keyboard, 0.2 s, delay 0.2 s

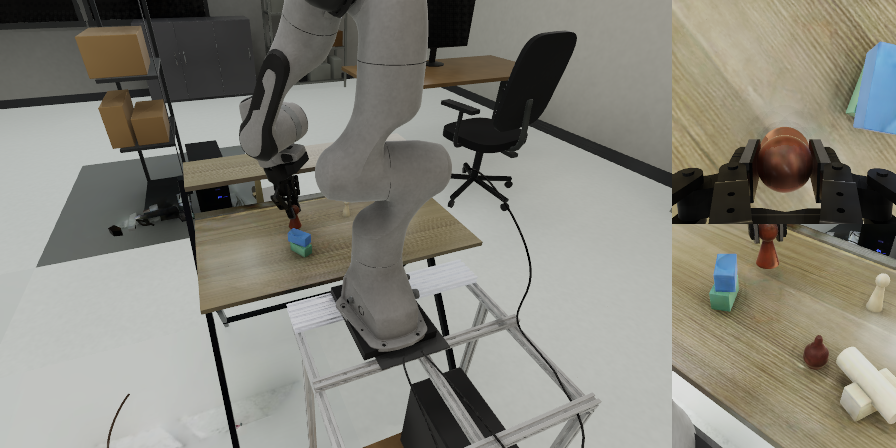R -124 579 918, 26 96 -7, -32 2 -95, 29. Camera 663, 0 57 82, 100 0 0

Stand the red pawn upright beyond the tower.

> f5 x29
